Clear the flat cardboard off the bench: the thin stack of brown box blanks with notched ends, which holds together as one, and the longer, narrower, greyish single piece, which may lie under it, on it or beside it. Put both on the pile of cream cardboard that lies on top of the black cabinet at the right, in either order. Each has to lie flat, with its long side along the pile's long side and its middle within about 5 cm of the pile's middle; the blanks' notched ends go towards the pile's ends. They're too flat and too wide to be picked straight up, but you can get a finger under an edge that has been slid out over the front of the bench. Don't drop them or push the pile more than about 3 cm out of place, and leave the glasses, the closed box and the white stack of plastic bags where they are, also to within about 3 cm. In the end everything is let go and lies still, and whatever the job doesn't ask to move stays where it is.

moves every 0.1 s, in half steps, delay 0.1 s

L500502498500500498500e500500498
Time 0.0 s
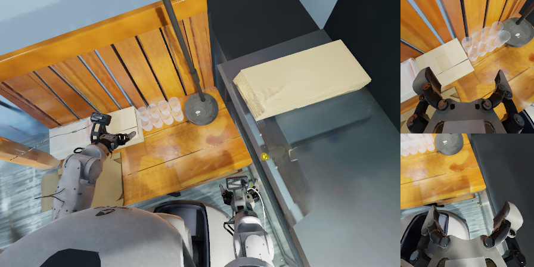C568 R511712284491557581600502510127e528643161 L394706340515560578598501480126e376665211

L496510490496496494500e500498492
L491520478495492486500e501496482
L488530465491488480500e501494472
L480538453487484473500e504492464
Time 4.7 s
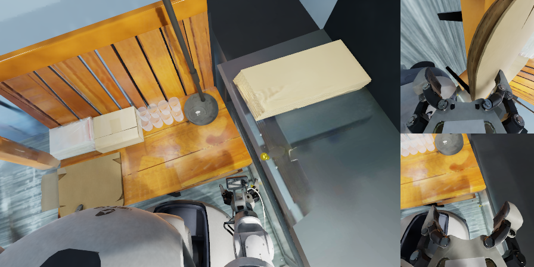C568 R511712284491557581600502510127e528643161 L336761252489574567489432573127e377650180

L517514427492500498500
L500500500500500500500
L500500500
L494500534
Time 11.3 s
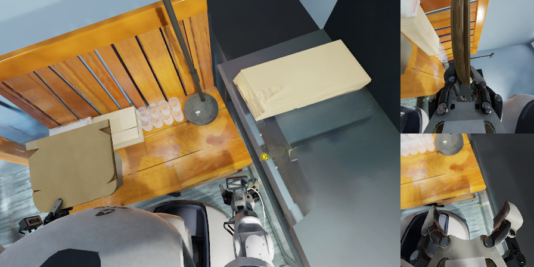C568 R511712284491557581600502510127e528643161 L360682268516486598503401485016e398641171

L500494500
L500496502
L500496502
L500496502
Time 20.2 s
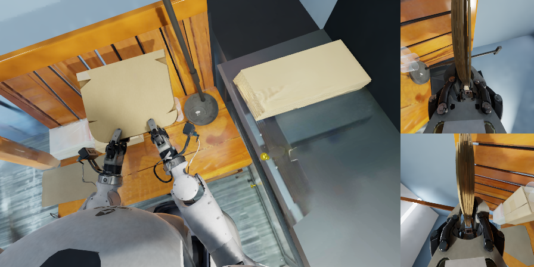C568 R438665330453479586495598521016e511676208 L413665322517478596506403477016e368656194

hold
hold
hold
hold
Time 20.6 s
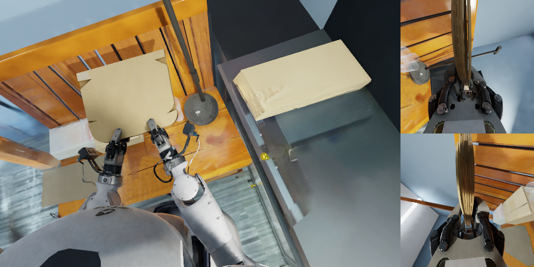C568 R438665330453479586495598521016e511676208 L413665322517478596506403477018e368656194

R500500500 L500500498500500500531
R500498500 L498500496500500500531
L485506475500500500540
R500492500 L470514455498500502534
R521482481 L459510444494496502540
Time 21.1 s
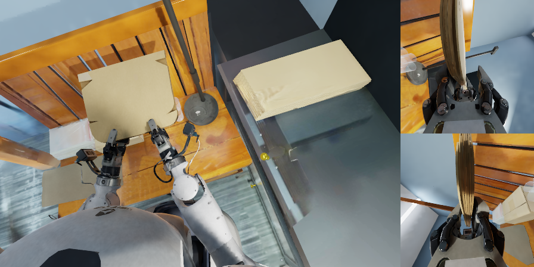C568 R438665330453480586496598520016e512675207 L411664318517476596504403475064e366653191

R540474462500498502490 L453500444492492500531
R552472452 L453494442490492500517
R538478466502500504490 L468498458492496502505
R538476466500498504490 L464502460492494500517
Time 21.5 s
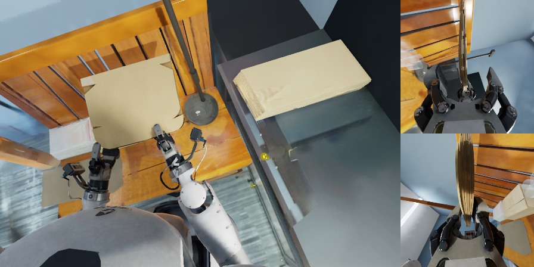C568 R446663322453481586494598519016e518673200 L402661308513479597505402479094e362644181

R544470458 L452504454490492500517
R552464452502498504490 L446506445488492499511
R536474466 L464506462490496500500
R541476474 L459522472488496501500
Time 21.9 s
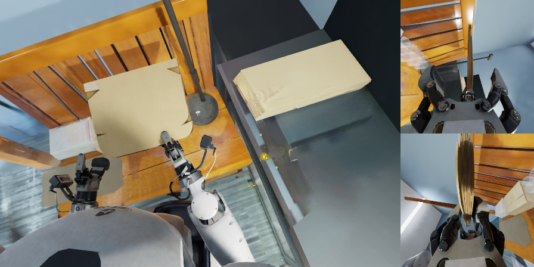C568 R455658314451480585492598518016e527668192 L393661299507485599503401484111e357634174

R555474473498500502490 L445532473488494501500
R565468471 L435540471486492501500
R545474478 L455534478488494501500
R548478492500498498490 L455536480486496501500
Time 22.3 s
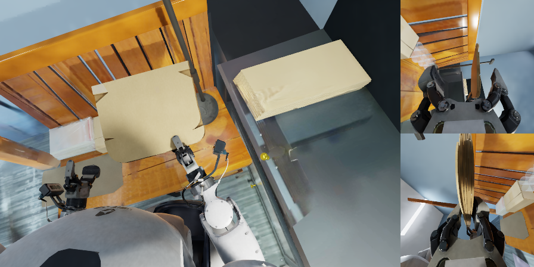C568 R465655310451482585491598515016e535663187 L382665295502491600502400491111e354628172

R560480503496498498490 L445542477484494499500
R574478507498500496490 L437546475484494501500
R550480502 L455536480488496501500
R550484510498500498490 L455536480488496501500
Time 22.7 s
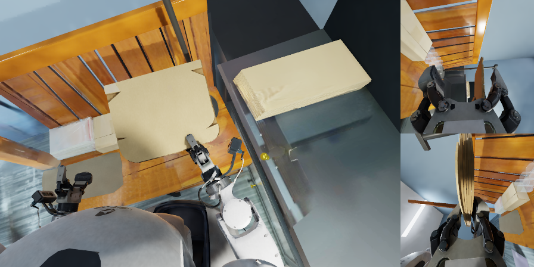C568 R476654311451485586493599513016e542659186 L373671292498498600501400498111e350623172

R557484517496498498490 L445540477486496499500
R571482523498500494490 L435546475484494501500
R549484514 L455536480486496503500
R549484514498500496490 L455536480486496501500
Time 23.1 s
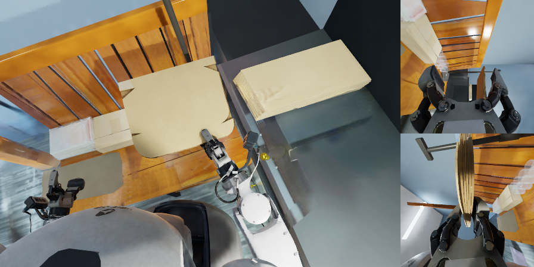C568 R487652314450489586494599509016e548655186 L363676289494505600500400505111e347618172

R557488519496498496490 L445540477486496499500
R571484523498500494490 L435544473484494501500
R551488516 L453534480488496501500
R551488516498502496490 L453534480488496501495
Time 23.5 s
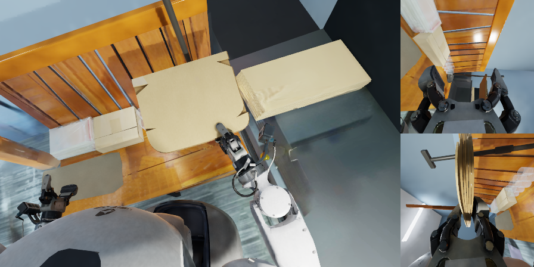C568 R498651317449493586496600506016e553652187 L353682285490513599498401512111e344615173

R557490519494500496490 L443540477486494501495e498488496
R571486523496500494490 L435544473484494501500e500488494
R549488516 L451532478488496501500
R551488516498502496490 L451532478486496501500
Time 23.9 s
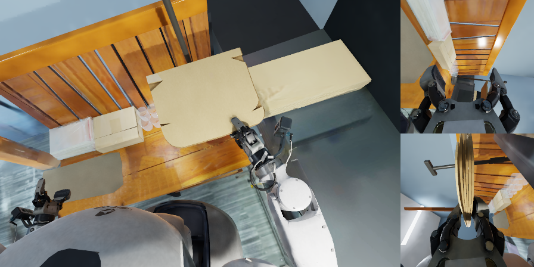C568 R509650321449497586499600502016e556650189 L342688281487520597496402519107e343613173

R557488519496500498490 L441538475484494499500
R571486523498500496490 L433544473484494499500e504498496
R551490516 L453534480488496501500e515506489
R553490516500500498490 L447532480488494501500
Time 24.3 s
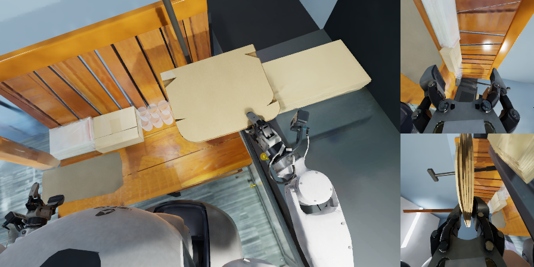C568 R521650324448501586500600499016e560648192 L331695278483528594493404528107e342612174

R559492517 L441538477486494499500
R573490521498502496490 L431544473484494499500e500506502
R551490516 L453534480488496499500e508510494
R551490516 L449532482488494501500
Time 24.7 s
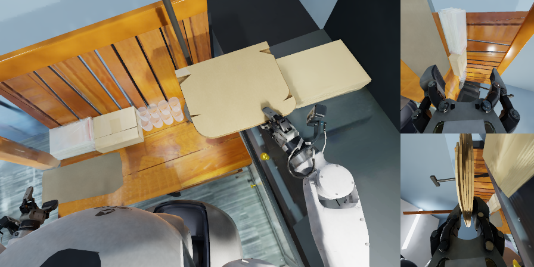C568 R532650327449504586501600497016e562646194 L322700274480535592491406534107e342613174

R559494517 L443542479486494499500
R573494521 L435548477486492499500
R551492514 L453536484488496499500e504518504
R551492514500500498490 L457540484488496499495e506522504
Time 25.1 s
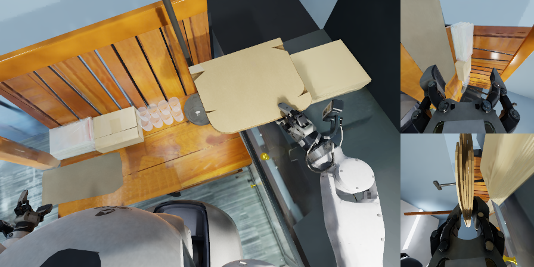C568 R543650330449504586502600496016e565645198 L312707272478542588488409540107e341615176

R559492517 L445548481488494499495
R573492521 L439556481486494499500
R551492516 L459542486490496500500
R549494516 L463544488490496498500
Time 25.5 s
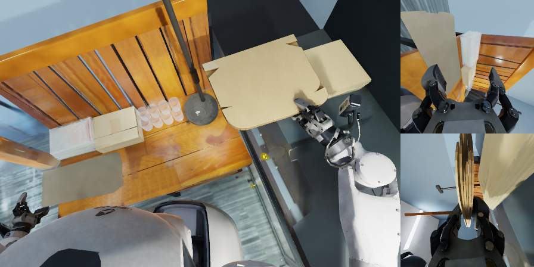C568 R555650333449505586502600496016e568642203 L303715270475547585486412545102e341621179

R557494517500498500490 L459558488488496497500
R571494521 L451566488488496499500
R551492516 L464548490492498498500
R551494516 L464550490490498498500
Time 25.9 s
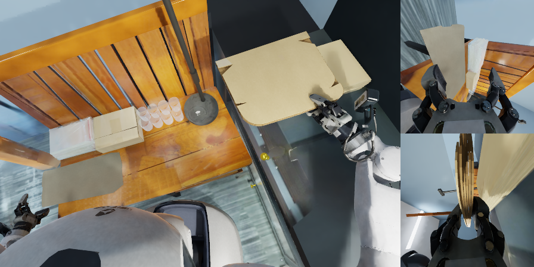C568 R566651336448506585502600495016e571640210 L296725268474552582483414549102e340627184

R557496517500498498490 L458560490488496497500
R571494521 L452566490488496497500
R551490516 L464548492492496500500
R541508514 L480524493494498502500
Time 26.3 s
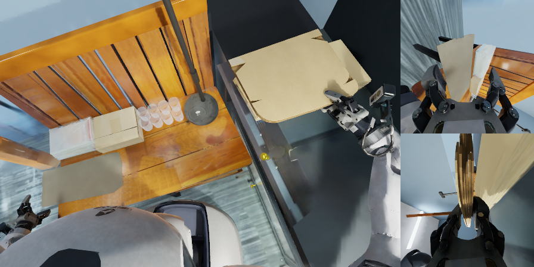C568 R578652339447507585504600494016e572638218 L289736268473556578481417553102e339634190

R539528512 L494510494
R528534509 L496506490
R510526506 L496504492
R500524504492500496514 L496504492
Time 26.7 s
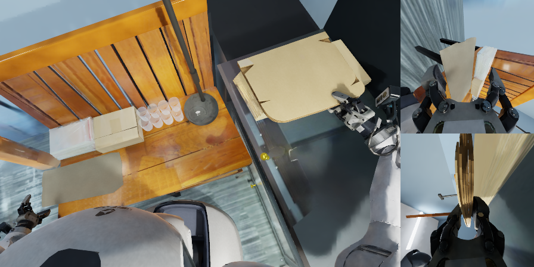C568 R582659340448507585504600494016e572639223 L289736268473556578482417553102e339635191

R500528502482500489509 L496504492
R498526500481500485531 L496506492
R496528500481500487524 L496506492
R498518494488498493516 L496504492
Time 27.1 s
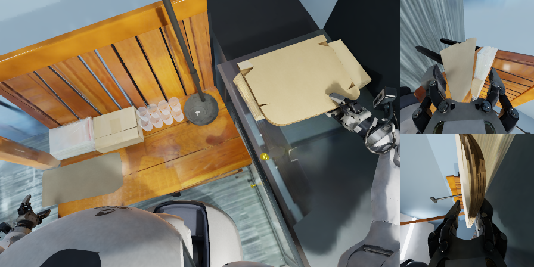C568 R583665340450522584511597481045e573637222 L288736268473557578482418554102e339635191

R502504490 L498502494
R514498465 L498502494
R521496441 L498504494
R514498449 L498502496
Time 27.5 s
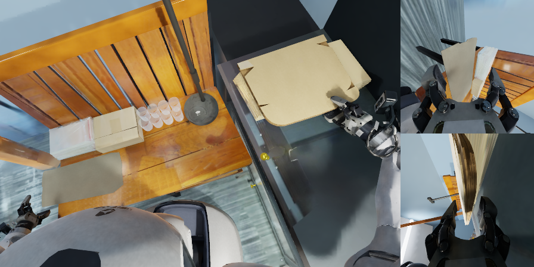C568 R585665334450523583512597480048e574634218 L288736267473557578482418554102e339635191

R513502447 L498502496
R515496437 L498502496
R514498451 L498502496
R499470470508506502500 L498502496
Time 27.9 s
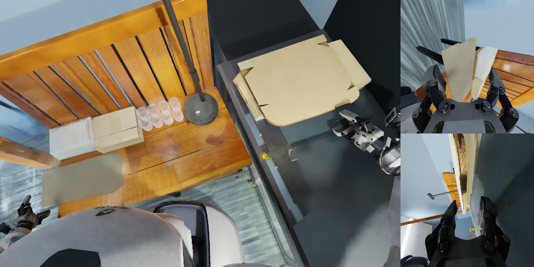C568 R588665323450523584512597480048e574633208 L288736267473557577481418554102e339635191

R487446477516510507500
R485440479516510507500
R489448487514508507500
R488456493512506505500
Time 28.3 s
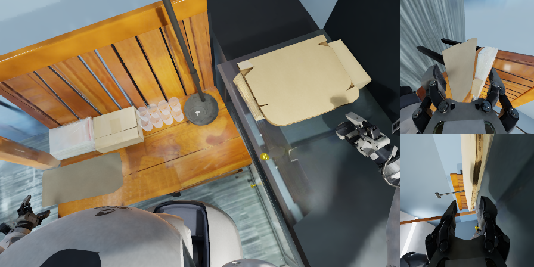C568 R586656320455514588507599488048e571636201 L288736267473557577481418554102e339635191

R490466496510504504500
R490472496508504504500
R492476498506504504500
R492480498
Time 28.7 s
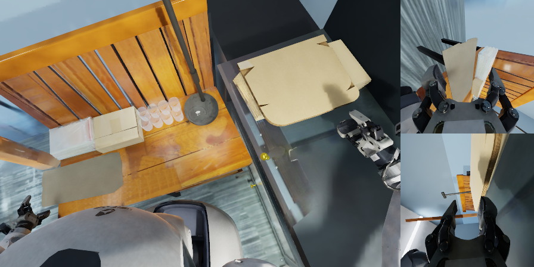C568 R585650319458508590503600493048e569638197 L288737267473558577481418554102e339635191

R494482498504502500500
R494484498504502500500
R494486498504502502500
R494486500
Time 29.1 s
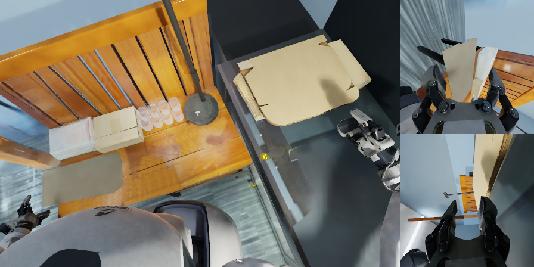C568 R584648319459505591502600495048e567639196 L288737267473558577482418554102e339635191

R494488500504502502500
R496492500
R498496500
R498496500
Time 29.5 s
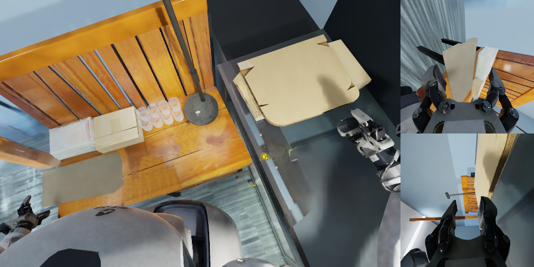C568 R584647319460504592501600496048e567640195 L288737267473558577482418554102e339635191

R498496500
R498496500
R498496500
R498496500
R498496500
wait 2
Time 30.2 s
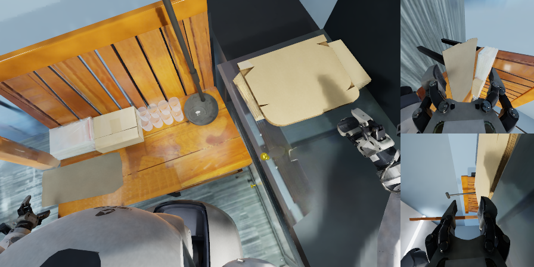C568 R584646319460503592501600497048e567640195 L288737267473558577482418555102e339635192

hold
hold
L498530502500500500480
L498560504500500500480
L502576508502498498487
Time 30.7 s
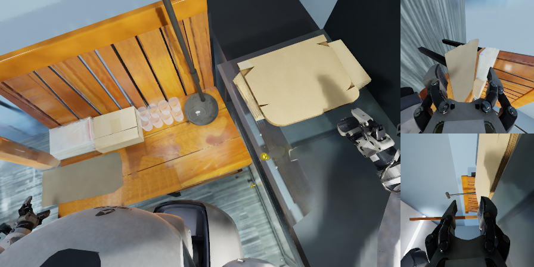C568 R584646319460503592501600497048e567640195 L287742267473558577482418555084e341639196

L499560518504498498473
L495546526504498500475
L495514520506498502460
L500492510508498502469
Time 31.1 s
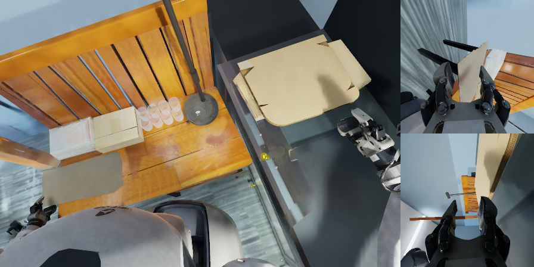C568 R584646319460503592501600497048e567640195 L287750270472555579482416552042e345649206

L502478500512500505460
L504472498514500505471
L506472494514500503478
L506470492512500503491
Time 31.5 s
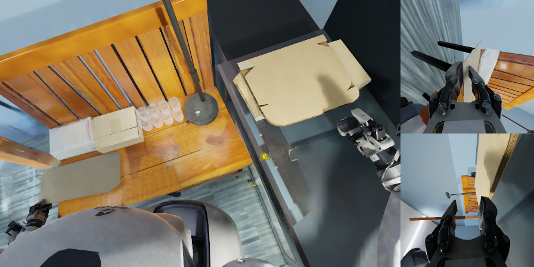C568 R584646319460503592501600497048e567640195 L286745270471547583485412545008e345648203

L519446487512504503493
L531418485516510503494
L541402482518514505500
L543400484518512505500
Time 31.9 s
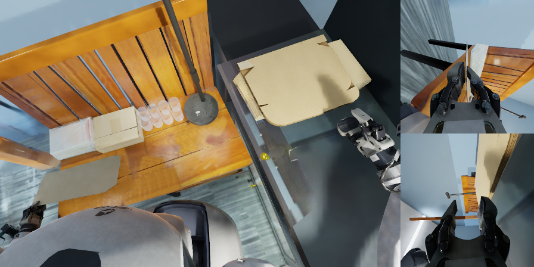C568 R584646319460503592501600497048e567640195 L291731267474538589490407536002e345640192

L546398494518512503500
L548398504518514503500e517452437
L551400514516514503499e523458443
L549400520516512503499
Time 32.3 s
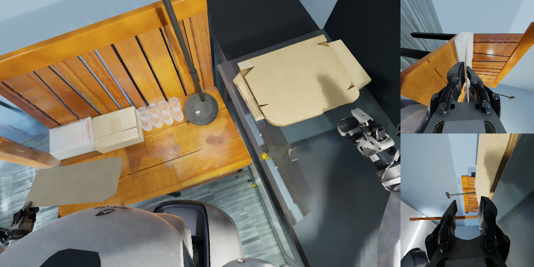C568 R584646319460503592501600497048e567640195 L302709268483526595495403525002e346628179

L553402524514512501499
L555404525514514501499
L555404523514514501499e532470459
L555402525514514503499e544480460
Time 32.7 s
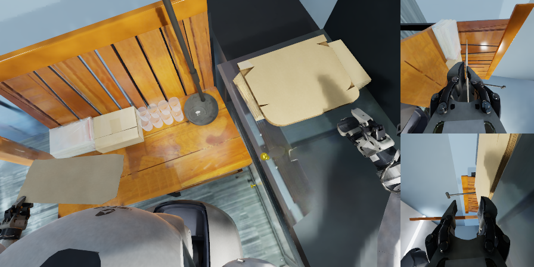C568 R584646319460503592501600497048e567640195 L311693272491518598498402518002e348621172

L527436515510506502499
L510474506
hold
L504498502
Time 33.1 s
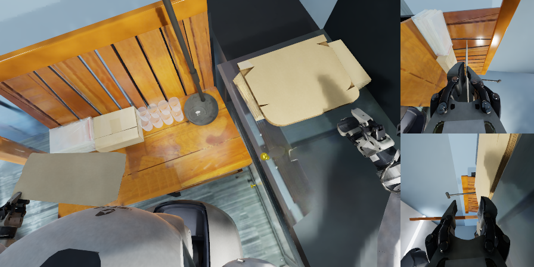C568 R584646319460503592501600497048e567640195 L314685273494514599500401514002e352619168

L502498502
hold
hold
L502496502
L502496502
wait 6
R472496509 L523496517
R443492519502502500500 L544492534504500500499
R425490523504502500500 L560486545506502498499e530528493
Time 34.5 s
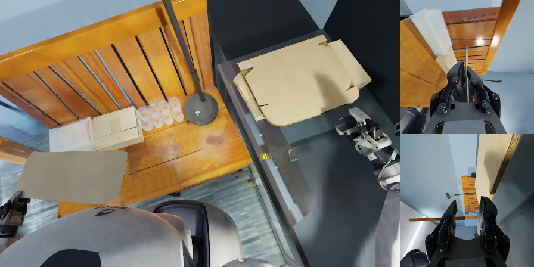C568 R579645321461503592501600498048e565641194 L318684277493514599500401514002e354620168

R445496513504502502500 L542490534e530528495
R445496513 L538486536
R439494519504504500500 L546486540506500500499
R423490522504504500500 L560484547508502500499
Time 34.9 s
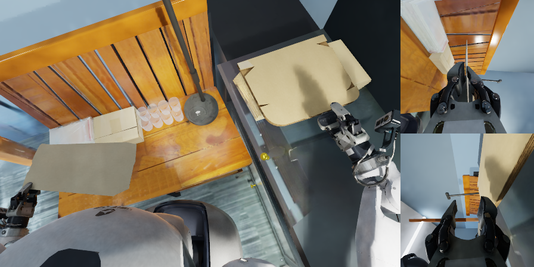C568 R566644325465500594500600500048e562645192 L329682285494511599500401511002e358624167

R443494513 L542490534
R444494509504500502500 L542488534
R438496509 L548488538504502500499
R420496508504500502500 L560484547506502498499e522532509
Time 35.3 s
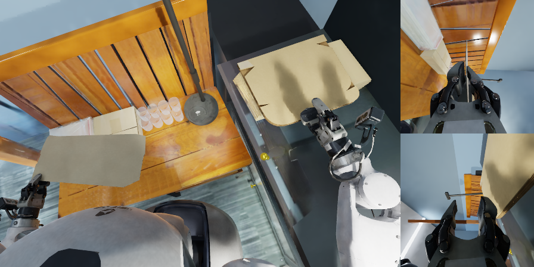C568 R556643327466498594499600502048e559647191 L337680291494509599500400509002e361628168

R444496505 L540490534e518526507
R444502497504500502505 L542488534506502498499
R436504493504502500505 L550488538
R420506488 L560484545506502498499
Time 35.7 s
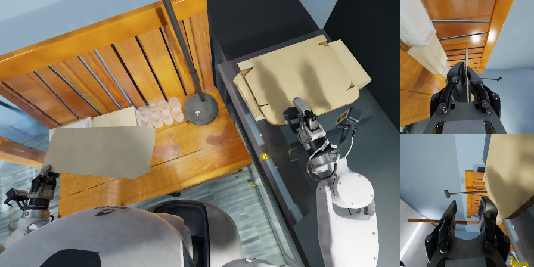C568 R544643327467496594499600504052e556650189 L345679298495507600500400507002e363633170

R444502491502500502500 L543486532
R447506487502500502505 L543490532506502498499
R437510481502500502505 L550490536
R425510476504498502500 L562484545506502498499
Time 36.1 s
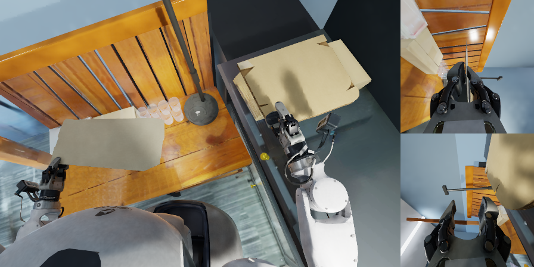C568 R531644324468494594498600506056e552652185 L356676306495504600500400504002e366638173

R447508482 L545486532506502498499
R447508482502500502505 L545488530508502498499
R439510479502500502505 L552488534506502500499
R425510476 L562488541506502498499
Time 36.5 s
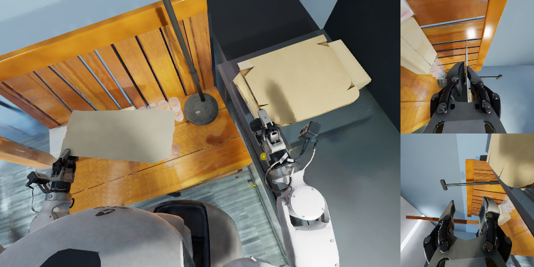C568 R521645320468492594498600508060e548652182 L364675311496501600500400501002e369643176

R449508484 L543488530506502498499
R447506482502500502506 L545488530508502498499
R439510479504500500506 L552488534508502500499
R425510474 L564488541508502498499
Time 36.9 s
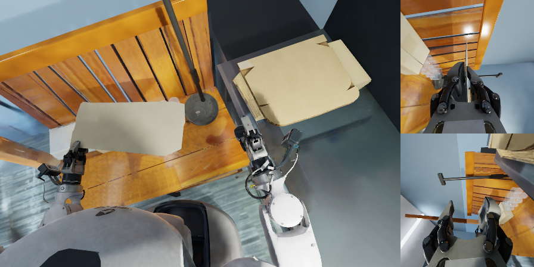C568 R510647317468490594498600510065e544653179 L374672318498496600500400496002e373648180

R447508484 L545492528
R447506484502500504505 L545492528506502498499
R439508479504500502505 L553492532508502498499
R425510474 L564488539508504498499
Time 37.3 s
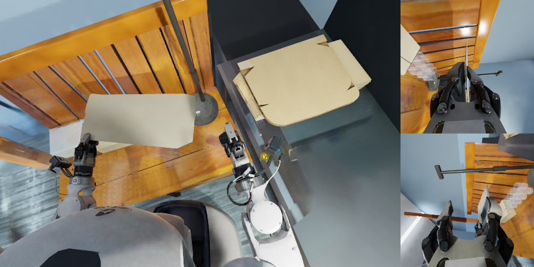C568 R498649313468489594498599511070e540654177 L383670324498491600499400491002e377653185

R447508484 L545492528506504498499
R447510486502500504500 L545492528506502498499
R439514487 L553492532508502500499
R427522485502500504500 L566486539508504498499
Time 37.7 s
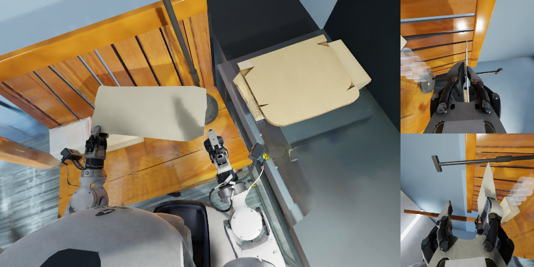C568 R485651309469487594497599513070e534657176 L395668331500486599499401486002e382658192

R448516490 L545490528506502498499
R452528502502502500506 L545490528506502498499
R449538512506506498506 L555492533508502500499
R437546513504506500500 L566486539508504498499
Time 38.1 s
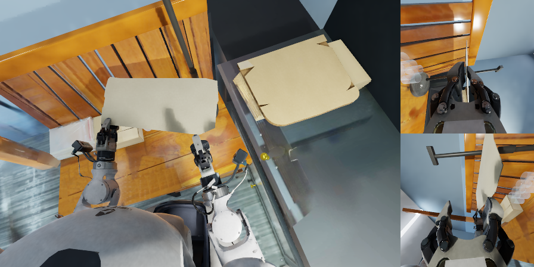C568 R477655309471484594498599516075e528660177 L403666336501482598498402482002e386661198

R455532510 L545492526506504498499
R461534518502504500500 L520496511
R463542528506506496500 L504502502
R452554534504506496500
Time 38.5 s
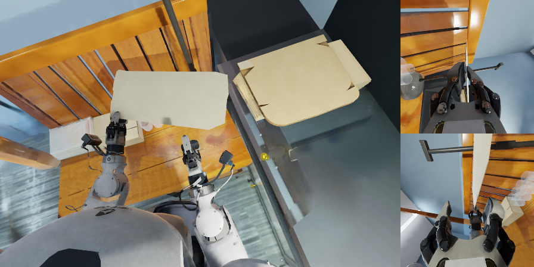C568 R468663313475482595500598519075e520665182 L408665339502479598497402480002e389663202

R467538522
R476516533502502500483
R482500543502502500483
R484496545502500500488
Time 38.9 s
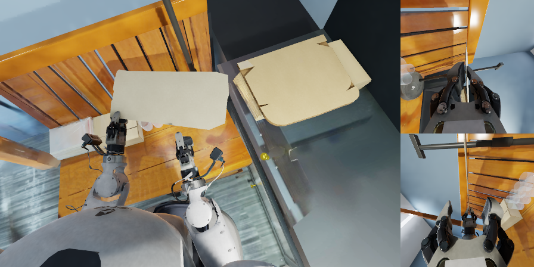C568 R463667320477481595501598520061e513670188 L409665340502479598497402479002e389663202

R484496535
R489500528
R489500522
R491500516
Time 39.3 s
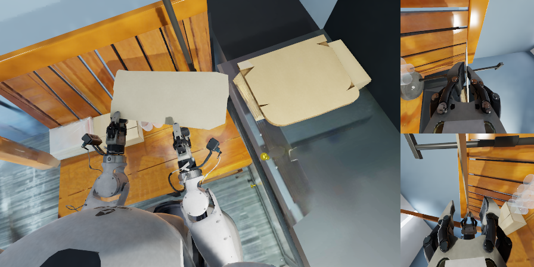C568 R461667326477480595501598521059e510672194 L409665340502479598497402479002e389663202

R493500514500500500472
R493500512500500500472
R493500512500500500481
R493498512
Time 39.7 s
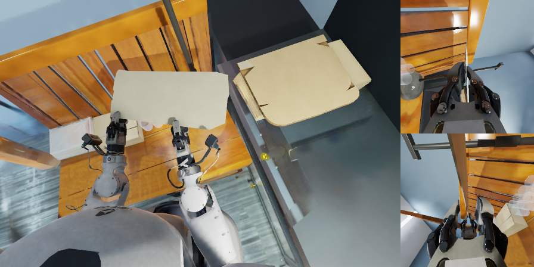C568 R460666329477480595501598521032e509673197 L409665340502479598497402479002e389663202

R495500512
R496500510
R496502506500500498469
R498500502500500500469
